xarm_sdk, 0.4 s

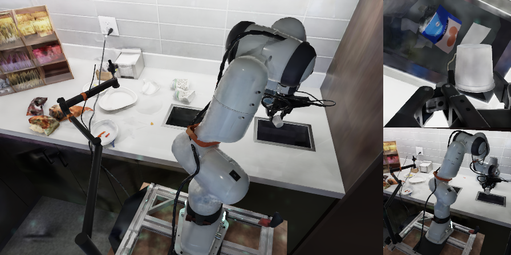R 554 -215 72, 0 -1 -100, -44 90 -1, 49. Camera -397 -75 877, 68 21 -71, 29 -96 0
arm.set_servo_cartesian([554.5, -214.6, 71.5, -179.6, -0.4, -153.8])
arm.set_gripper_position(478)

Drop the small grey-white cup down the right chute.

arm.set_servo_cartesian([555.3, -214.4, 71.6, -180.2, 0.0, -154.1])
arm.set_gripper_position(718)
